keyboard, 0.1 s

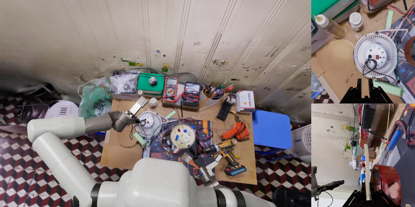R 199 1215 212, -46 1 89, 11 99 5, 8. L -118 1111 357, 21 92 32, 77 5 -64, 14. Camera 1308, 0 92 38, 100 0 0

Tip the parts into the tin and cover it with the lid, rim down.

R> d1 x8
